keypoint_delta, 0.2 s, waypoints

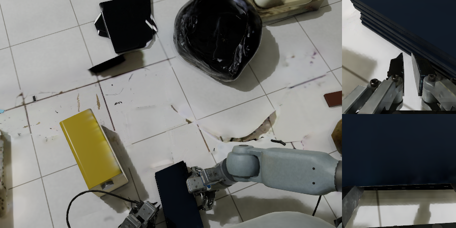R 66 1161 215, -45 88 -12, -29 -1 96, 101. L -46 1159 178, 42 72 55, 78 2 -62, 11. Camera 1195, 0 91 41, 100 0 0

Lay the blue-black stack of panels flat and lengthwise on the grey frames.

R518500504500499494497499503 L495497500503499498496499503
